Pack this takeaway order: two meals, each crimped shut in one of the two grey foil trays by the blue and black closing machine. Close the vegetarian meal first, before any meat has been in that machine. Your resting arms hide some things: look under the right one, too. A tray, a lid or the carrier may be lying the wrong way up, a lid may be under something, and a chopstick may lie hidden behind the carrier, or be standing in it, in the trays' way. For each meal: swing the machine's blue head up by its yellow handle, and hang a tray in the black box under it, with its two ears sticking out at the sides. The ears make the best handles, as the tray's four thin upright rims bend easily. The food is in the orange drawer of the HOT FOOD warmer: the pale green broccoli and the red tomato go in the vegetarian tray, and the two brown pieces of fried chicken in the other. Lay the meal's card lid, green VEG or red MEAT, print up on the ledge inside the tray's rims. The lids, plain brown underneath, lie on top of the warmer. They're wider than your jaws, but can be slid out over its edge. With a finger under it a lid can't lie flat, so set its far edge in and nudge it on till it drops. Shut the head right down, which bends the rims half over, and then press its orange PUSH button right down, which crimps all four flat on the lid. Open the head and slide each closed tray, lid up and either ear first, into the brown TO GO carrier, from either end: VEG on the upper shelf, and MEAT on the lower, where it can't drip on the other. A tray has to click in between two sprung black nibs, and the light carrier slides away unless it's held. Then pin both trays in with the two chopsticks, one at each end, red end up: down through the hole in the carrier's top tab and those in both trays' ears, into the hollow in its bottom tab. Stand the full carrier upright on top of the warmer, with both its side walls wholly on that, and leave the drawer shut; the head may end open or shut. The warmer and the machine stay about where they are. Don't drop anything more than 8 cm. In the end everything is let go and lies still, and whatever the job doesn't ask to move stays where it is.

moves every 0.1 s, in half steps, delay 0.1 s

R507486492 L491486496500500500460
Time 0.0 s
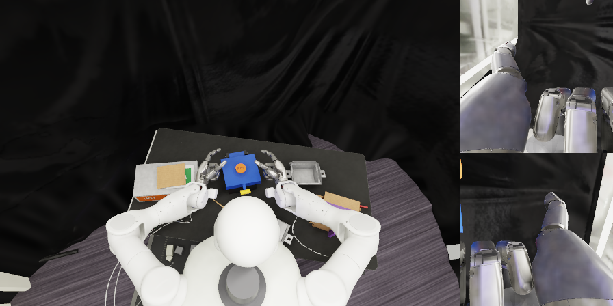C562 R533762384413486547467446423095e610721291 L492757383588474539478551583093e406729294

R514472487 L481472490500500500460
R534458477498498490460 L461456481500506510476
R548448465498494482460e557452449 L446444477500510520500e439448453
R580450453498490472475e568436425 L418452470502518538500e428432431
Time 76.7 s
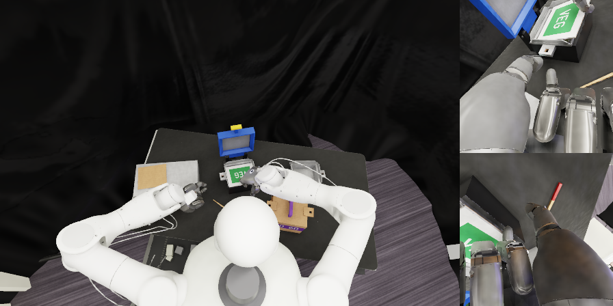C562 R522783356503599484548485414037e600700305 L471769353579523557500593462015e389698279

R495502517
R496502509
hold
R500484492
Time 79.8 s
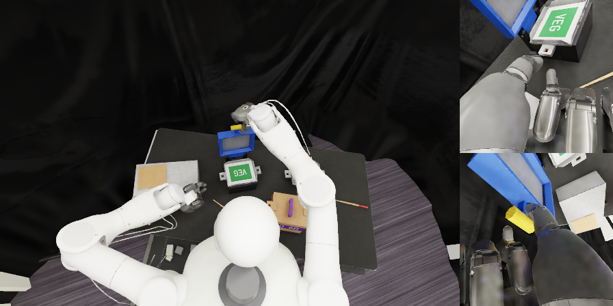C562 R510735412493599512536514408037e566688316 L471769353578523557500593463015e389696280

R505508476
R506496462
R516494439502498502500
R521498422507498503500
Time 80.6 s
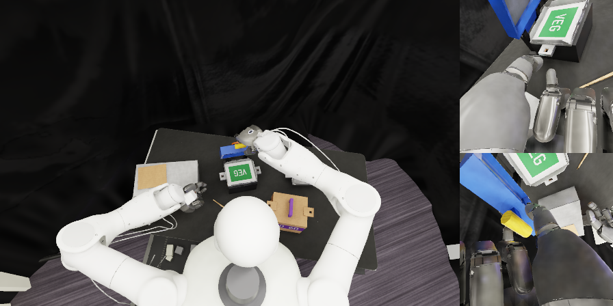C562 R515738385491598518540520410037e596687307 L471769353578523557500593463015e389696280

R522550412505498503500
R521558416507496503500
R519568423507496503500
R516574429505496503500
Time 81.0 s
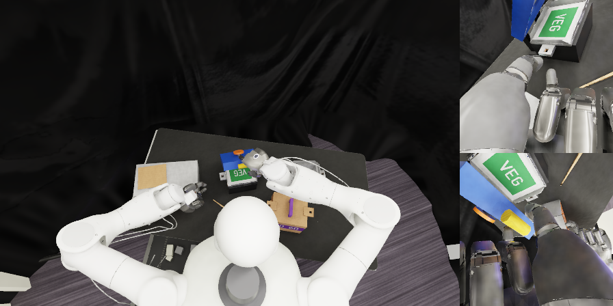C562 R519751364488597523542526413037e609692298 L471769353578523557500593463015e389696280

R516584438505496503500e522526479
R513590444507496503500
R508578460506498501500
R506566470502498502500
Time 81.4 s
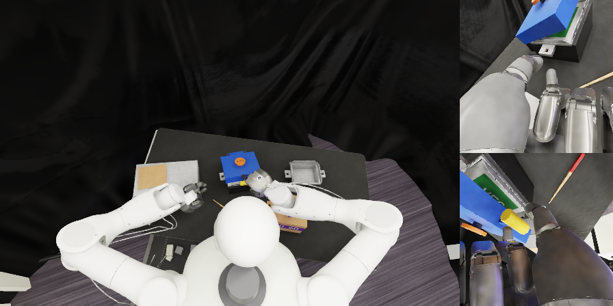C562 R522767354486595527543531415037e613698294 L471769353578523557500593463015e389696280

R504554481
R503546487502498500500
R502536491e501530494
R500532492502498502500e502532491
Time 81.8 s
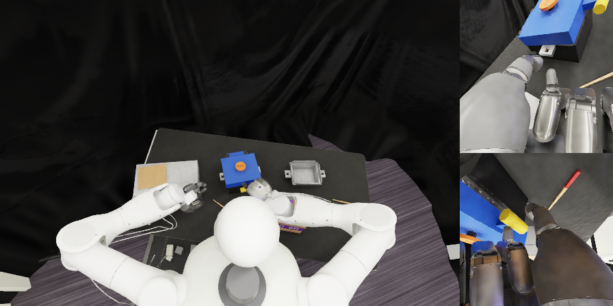C562 R523778350485595529544533417037e613703294 L471769353578523557500593463015e389696280

R503528493
R501522494
R499512496
R500504498
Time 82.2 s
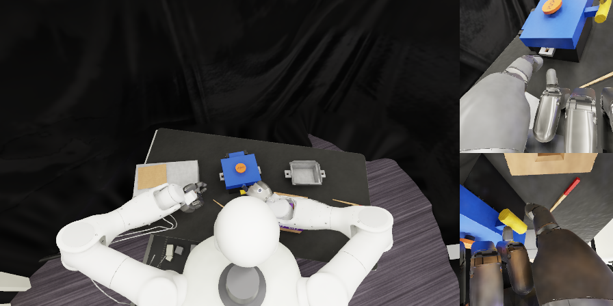C562 R523783349484594530545534417037e613706293 L471769353578523557500593463015e389696280

R500484500500500500461
R500466500500500500461
R498444509498500498491
R493432518e507484494
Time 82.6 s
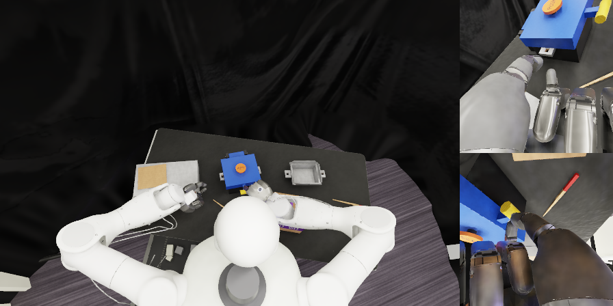C562 R523777349484594529545533417000e614705293 L471769353578523557500593463015e389696280

R484444542495500497500e490492512
R478464562491502496500
R465468587489502494500
R458472603486502493500
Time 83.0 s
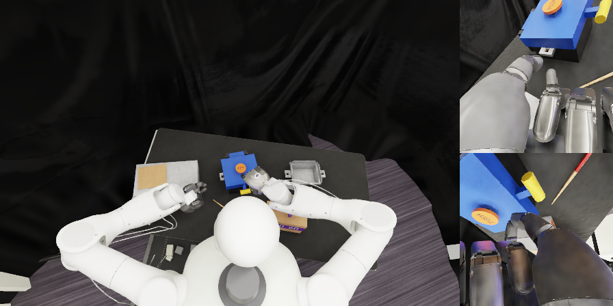C562 R519767360487596525544528415000e610702297 L471769353578523557500593463015e389696280

R463486585491500494500
R470502563493500495500
R482532541493500495500
R486554523
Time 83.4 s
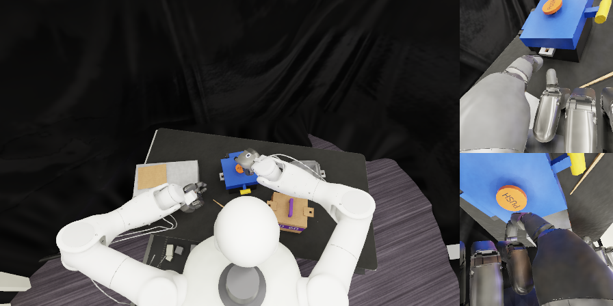C562 R513767378492598517544519412000e597702307 L471769353578523557500593463015e389696280

R494552509
R496542501
R498522498
R498506498
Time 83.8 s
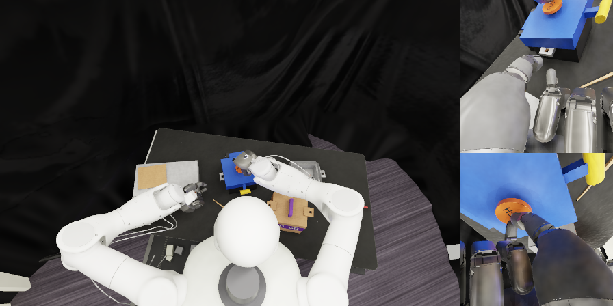C562 R512776379493598517545518412000e593705309 L471769353578523557500593463015e389696280

hold
hold
R500506500498500500500
R500510500
R498512498
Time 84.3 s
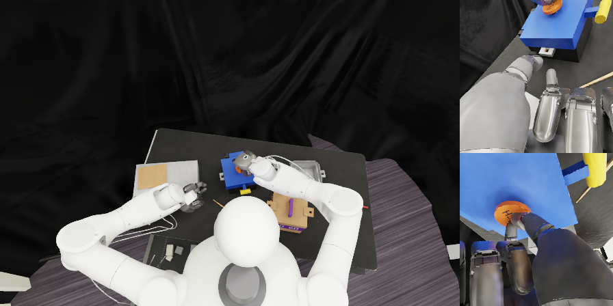C562 R512776380493598516545518412000e592706309 L471769353578523557500593463015e389696280

R498508498
R500508498
R500510498
R500508498
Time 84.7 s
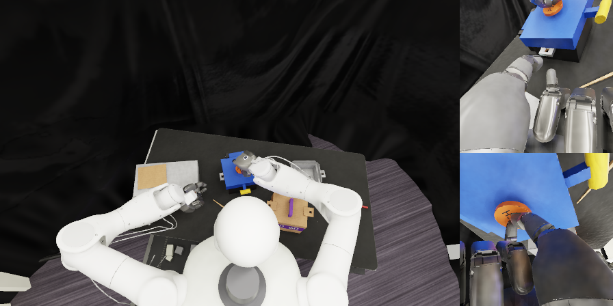C562 R512778380492598516544518412000e592707309 L471769353578523557500593463015e389696280

R500508498
R500510498
R500508498
R500506498
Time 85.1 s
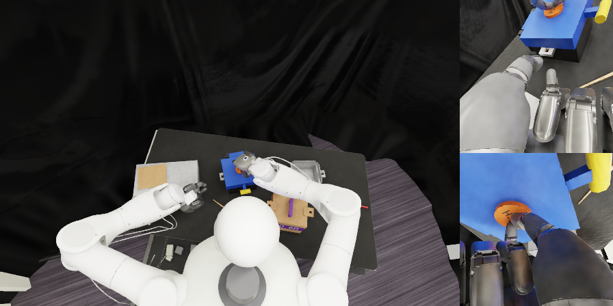C562 R512779380492598516544518412000e592707309 L471769353578523557500593463015e389696280

R500508498
R500508498
R500508498
R500500500
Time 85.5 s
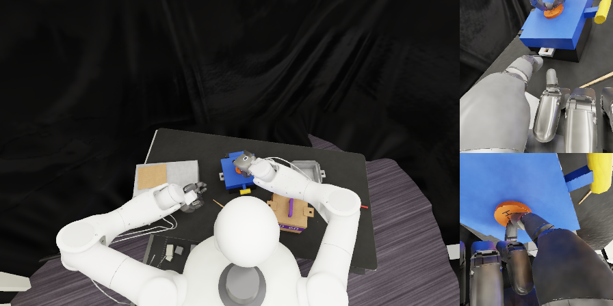C562 R512779380492598517544518412000e592707309 L471769353578523557500593463015e389696280

R500500500500500500500
hold
hold
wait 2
R500480500 L518508496497502496519
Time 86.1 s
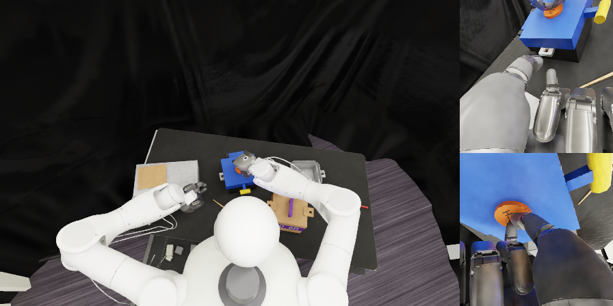C562 R512779380492598517544519412000e592707309 L471769353578523557500593463015e390697281

R500460500 L535516491494502493519
R505442497498502502540 L567530480491502488510
R513432493497506505540 L594542472488504482500
R541442479496510509540 L604546472488506482500
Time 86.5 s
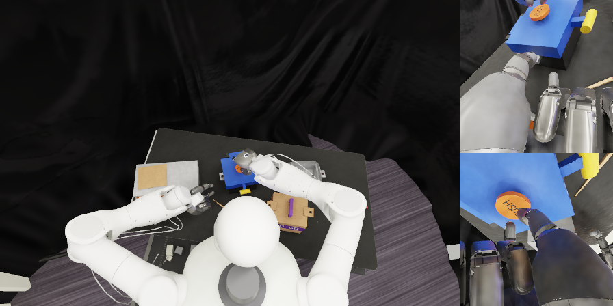C562 R512770379491598516543519412024e596704307 L482774350581520555506591458032e393699287

R564454462495514513521 L605546474488504484500
R591470446493518514511 L599536496491502488500
R609484436491518516500 L591526516494502491500
R617496433492518518500 L575518525497502495500
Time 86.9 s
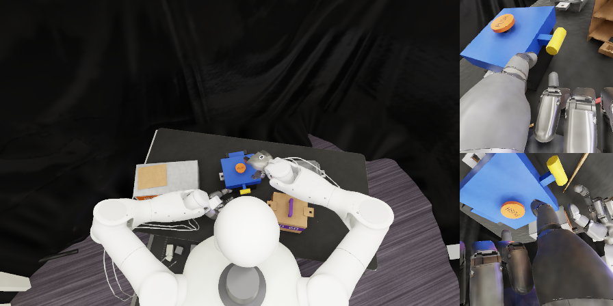C562 R527761369483598513532518407054e611700295 L503782348584515552515586451032e404705300

R614500431492518518500 L561512528
R614502431492520518500 L545502521
R614502431492520518500 L531496514
R614502431490520519500 L514480509
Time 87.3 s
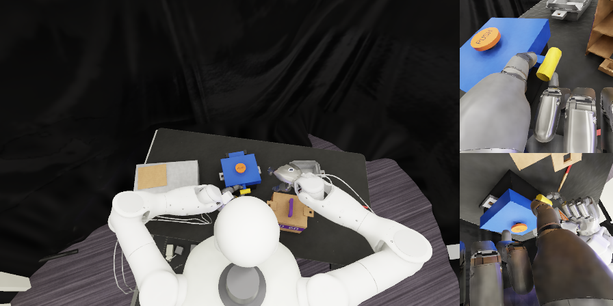C562 R551761355471595510517516403054e627698271 L514784353585514551516585450032e414709307

R614502429490520519500 L503464504500498498500
R614502429491520516500 L499450506500494498500e481492488
R614502429491520516500 L497446507500492498500e479492488
R610506430492518518500 L495426515501490496500
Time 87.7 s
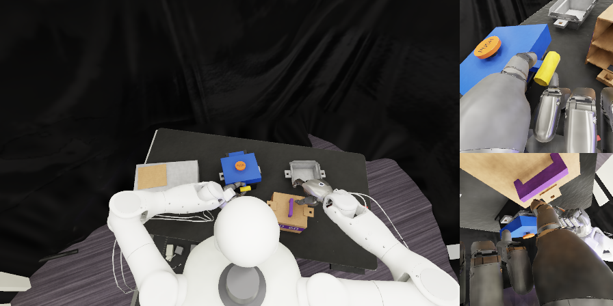C562 R575761339460591508501510400054e632695246 L516776355583514554518585450033e413707307

R606512431492518518500 L493410526501490496500
R578524445493516516500 L490404539503488495500
R551534459495516513500 L489406547503488495500
R518538478496510509500 L488412558501488496500
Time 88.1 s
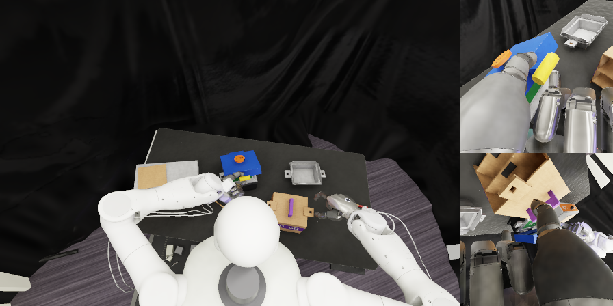C562 R594765327450586509488503401054e631691230 L514757361579511560525585453033e409701305

R496538491495506507500 L485416564501488494500
R491522498497504505500 L485426573501488494500
R498506500 L484434579501488496500
L483444585501488496500
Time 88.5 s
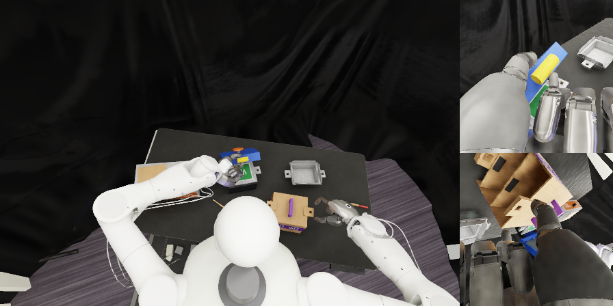C562 R594771325447584509483500401054e631691231 L511741376574507567532584456033e410695305

L484452589501488496500
L483466593501488496500
L481474596501488494500
L485486583499490496500e546486523
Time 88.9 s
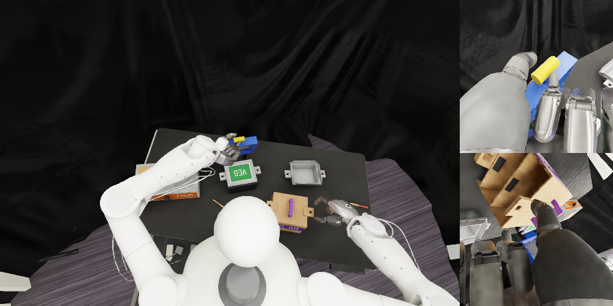C562 R594771325446584509483500401054e631691231 L506731396567504574539583460033e417693309

L488496572500492498500e545486521
L494498538
L499500506
L485500479
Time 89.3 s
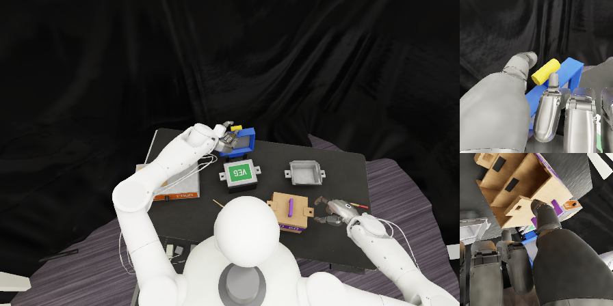C562 R594771325446584509483500401054e631691231 L504730407563503577543582462033e422691312

L469498459
L460500455509506506523
L458504454517512513523
L458518454526522525512e456476466
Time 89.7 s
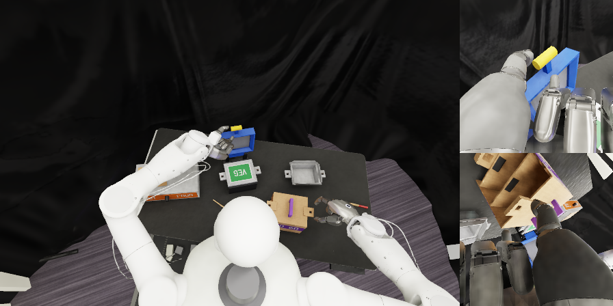C562 R594771325446584509483500401054e631691231 L498730399566502575538585464048e414690307

L460530455536530533500e464476467
L468538464538534537500
L472544471538534537500
L479546476538534537500
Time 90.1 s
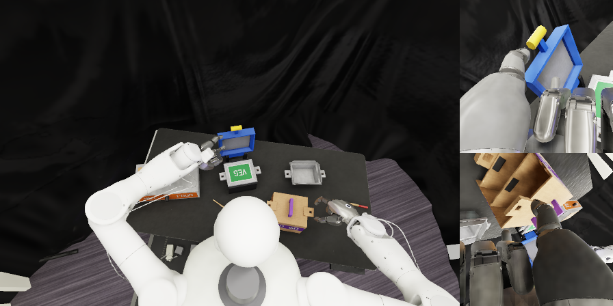C562 R594771325446584509483500401054e631691231 L491738390581503559509598483054e407686302

L481548479538532537500
L484546481539534539500
L484544481539534539500
L486544481538534537500
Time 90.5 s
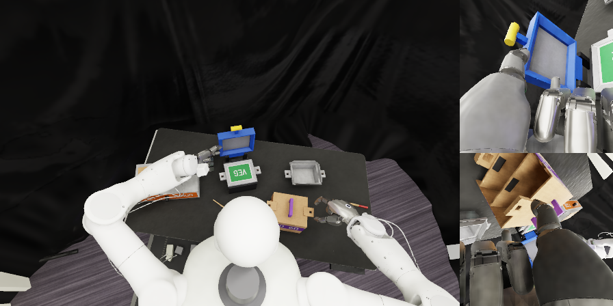C562 R594771325446584509483500401054e631691231 L487748386591514539479597515054e406685300

L486546481538534537500
L484544483540534537500
L484544483541534538500
L486546481539534539500
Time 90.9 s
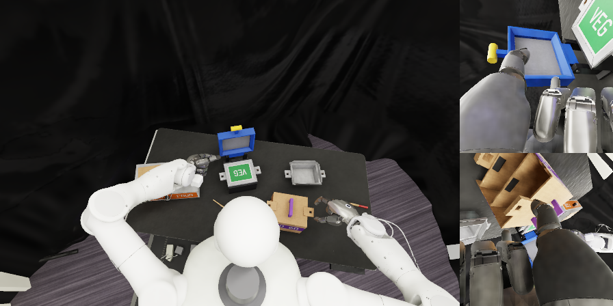C562 R594771325446584509483500401054e631691231 L483757382593531521462578549054e408684301

L486546481538534537500
L486548481538534537500
L486550481539534539500
L490554482539534539500
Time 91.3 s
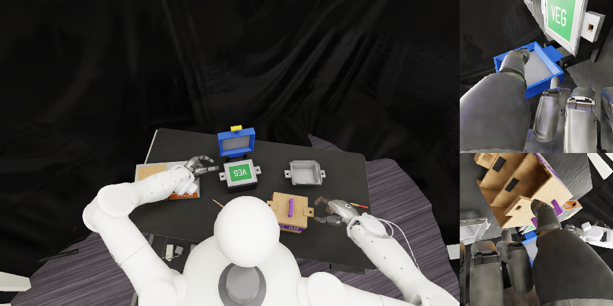C562 R594771325446584509483500401054e631691231 L480768378584552511461548579054e411683304

L494556483538534537500e523514520
L505560487538532535500e532524526
L514566491536530533500
L523554495526524525500
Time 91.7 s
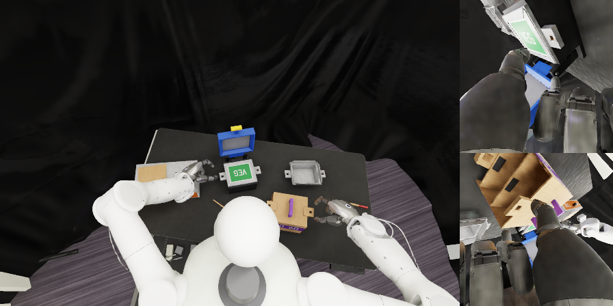C562 R594771325446584509483500401054e631691231 L479780375570571510474512596054e417686308

L526540499515516515500
L515522501508506507500
L504506499
hold
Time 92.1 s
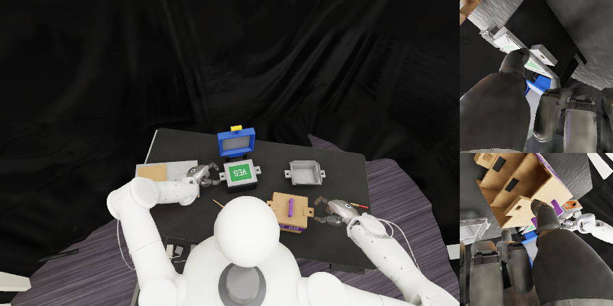C562 R594771325446584509483500401054e631691231 L483787375563577511482500598054e424690313

hold
R490514502 L511514502
R482528502 L521528504
R480530502 L523530503
R480530504 L521528504
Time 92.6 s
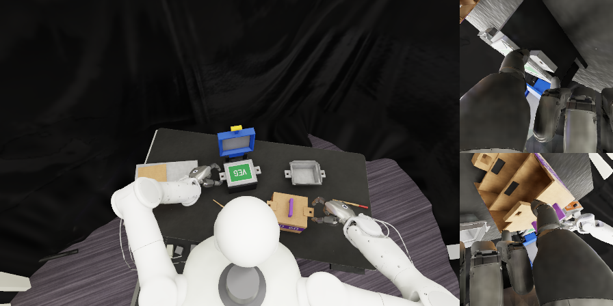C562 R592775325446584510483500401054e631692233 L486790375563577511482500598054e426692314

R488518502502498500460 L513516501500498500460
R498504500500498500460 L504504499500498500460
R500500498500500500466 L500500500500500500466
R500500498500500500466 L500500500500500500466
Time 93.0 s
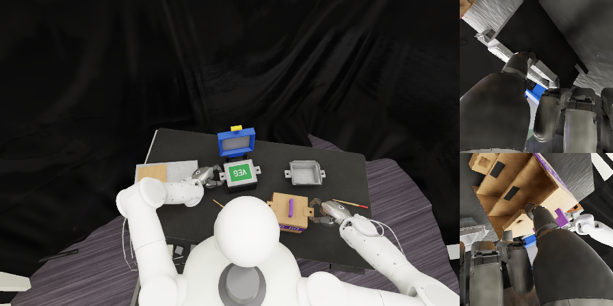C562 R590778325446584510483501401037e632693236 L488793376563577512481500598037e428695315

R500500500500500500466 L500500500500500500466
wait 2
L500484500
L500468500
L500444502
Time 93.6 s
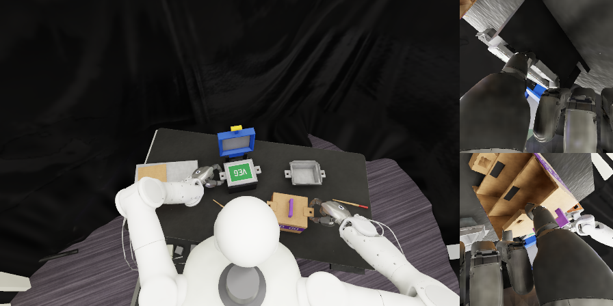C562 R590778325446584510483501401037e632693236 L488791375563577512481500598037e428693315

L500424500
L498422492500504502490
L497430484501506504490
L492452461501508506490e476452472
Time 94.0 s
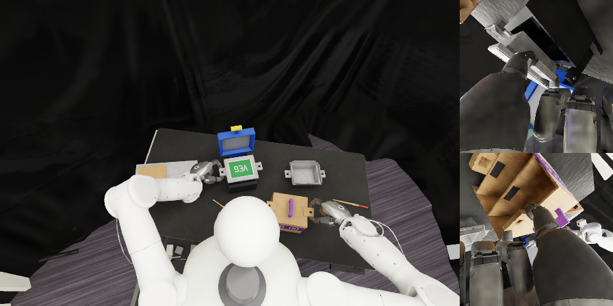C562 R590778325446584510483501401037e632693236 L488776374563577510483500599037e425681311

L489472437504512507490e476460472
L488498413504516511490
L490518392505520513490
L501534406500524502490
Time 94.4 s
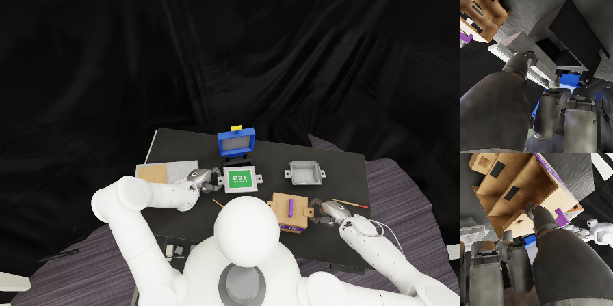C562 R590778325446584510483501401037e632693236 L486773358558581506494497600037e422673307

L510544429496528493490
L533544450494526489490e482554514
L555536468494522489490e493558518
L555520480496512493490
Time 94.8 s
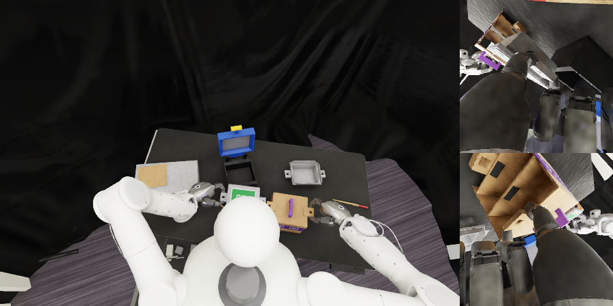C562 R590778325446584510483501401037e632693236 L491781344561579492513499599037e421679308

L550508485499506496490
L527502494
L506500499
hold
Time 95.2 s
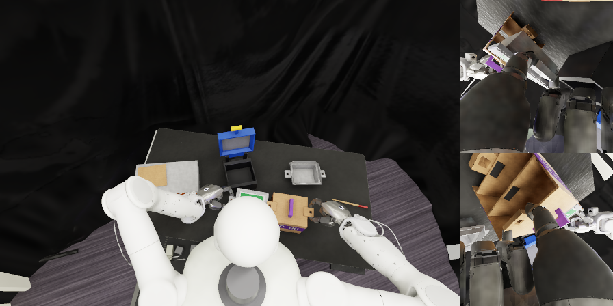C562 R590778325446584510483501401037e632693236 L499783342563577489518500598037e424683311

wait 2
L513500493498498500490
L526502486498496498490
L529502490
L527500494
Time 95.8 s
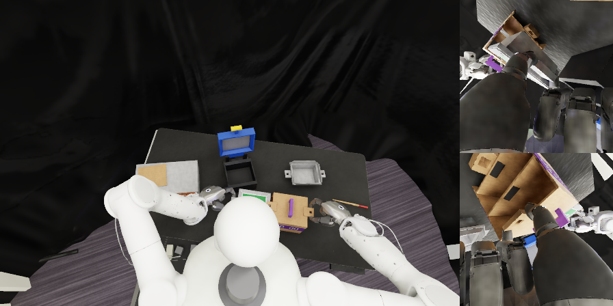C562 R590778325446584510483501401037e632693236 L502783340564576489516501599037e425684312

L527498494e500512502
L527498494e496514501
L536498495
L545500493
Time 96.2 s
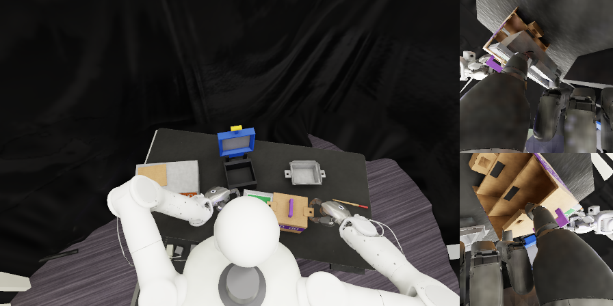C562 R590778325446584510483501401037e632693236 L508783339564576489515501599037e427686313

L555502491
L563504487
L567504486e530526514
L567504488e527528511
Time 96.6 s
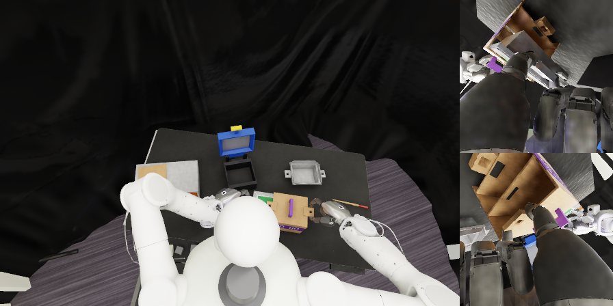C562 R590778325446584510483501401037e632693236 L520783337564576490515501599037e435688316

L565502488
L565502487
L559502488
L555502489e524526505
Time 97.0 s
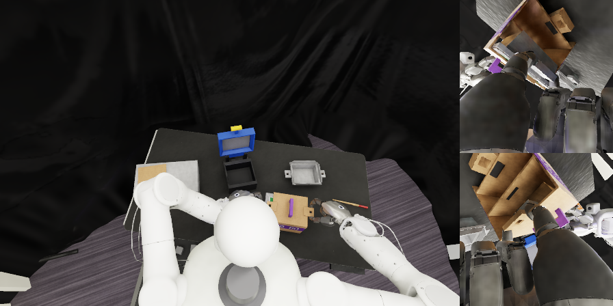C562 R590778325446584510483501401037e632693236 L534783335564576489516501599037e443692319

L539504492e509528504
L523504493
L511502496
L504502499
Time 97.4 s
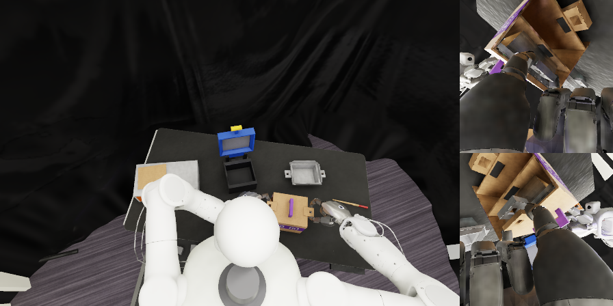C562 R590778325446584510483501401037e632693236 L541784334564576489516501599037e446696319

hold
hold
hold
L500500498498500500520
L500500498498500500520
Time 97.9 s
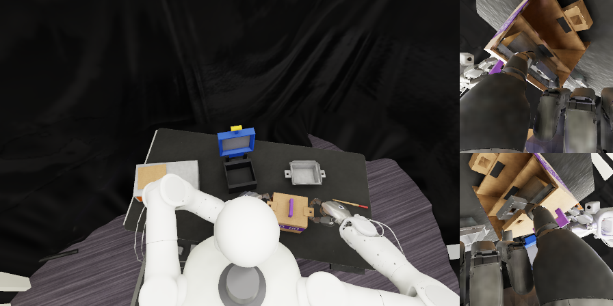C562 R590778325446584510483501401037e632693236 L541784334564576489516501599037e447696319

L500500500500500500517
hold
hold
hold
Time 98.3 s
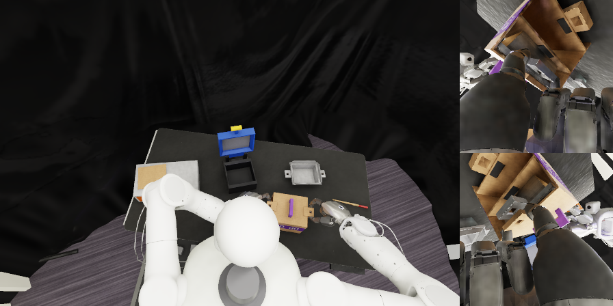C562 R590778325446584510483501401037e632693236 L541784334564576489516501599051e445695319

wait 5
R500500500500500500523 L488486500
R500500500500500500523 L474470503
R500500500500500500518 L469466507497498496485
L469468507492496493485
R512484498 L460470506478486482493
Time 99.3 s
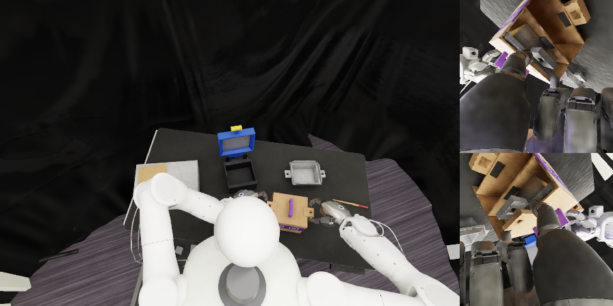C562 R590778325446584510483501401054e632693235 L536778334565575488515503599042e439693318

R522466496 L452472504468478472500e390546470
R531452500499500496500 L442482504462472467500e380566455
R535444501501498494500 L434490506460470463500
R521456522499496486500 L433496504457470462500
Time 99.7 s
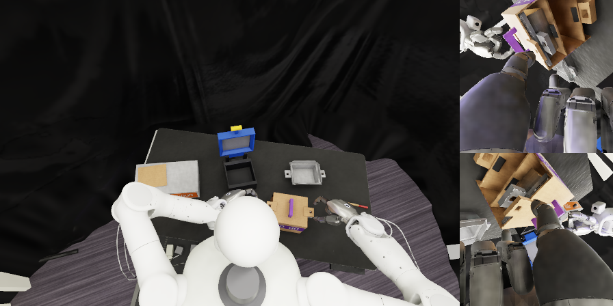C562 R596768325448585509484501401054e631692232 L524773335584552485499529596038e416703309

R507470545497496478500 L435500501457470462500
R481494577498494472500 L434506499457470462500
R462516600497492468500 L433508500457470462500
R448530611497492466500 L435510501457470462500
